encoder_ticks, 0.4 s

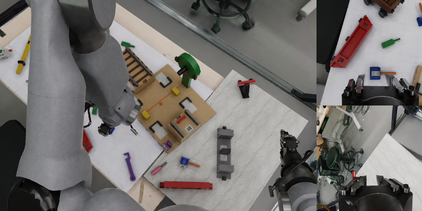R joints -51 68 16 123 113 -16 74, 517 -100 179, 68 33 -66, -43 -56 -71, 22. L joints 112 66 -21 -131 101 -24 4, 215 371 51, -6 27 -96, 98 21 0, 47. Camera 91 35 1016, 29 24 -93, 64 -77 0
1468,2820,2229,3444,3330,1863,2895,22,3323,2795,1805,559,3198,1776,2096,47

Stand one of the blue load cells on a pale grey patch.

1468,2820,2229,3444,3330,1863,2895,22,3358,2786,1801,577,3202,1780,2113,47
